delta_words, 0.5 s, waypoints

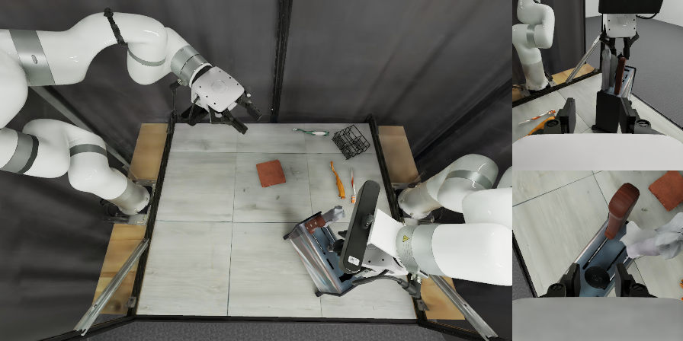R 214 580 79, -36 92 17, 41 0 91, 36. L -13 472 361, 74 31 -60, -62 -3 -78, 48. Camera 880, 0 90 43, 100 0 0

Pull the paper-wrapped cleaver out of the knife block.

R right 10 up 63 away 5 tipaway 1 ccw 10 tipright 2 open 15 L right 0 open 1
